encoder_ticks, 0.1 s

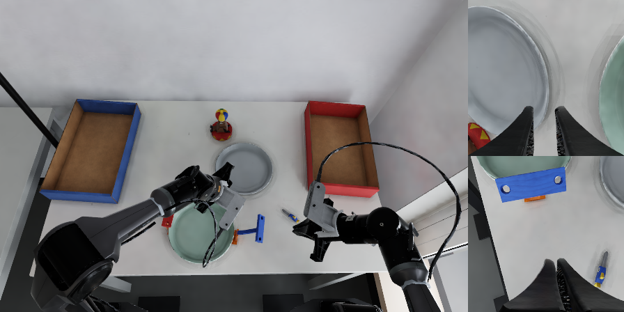R joints -5 64 -37 40 66 -89, 187 -180 143, 15 57 -81, 94 -33 -6, 6. L joints -45 100 -69 2 35 80, 320 9 80, 36 -26 -90, -73 52 -44, 20. Camera -3 1 850, 48 -3 -87, 1 -100 3
1995,2780,1624,2504,2799,1037,6,1532,3191,1257,2075,2443,2963,20

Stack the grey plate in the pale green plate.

1995,2780,1624,2504,2799,1037,7,1535,3209,1254,2067,2415,2961,21
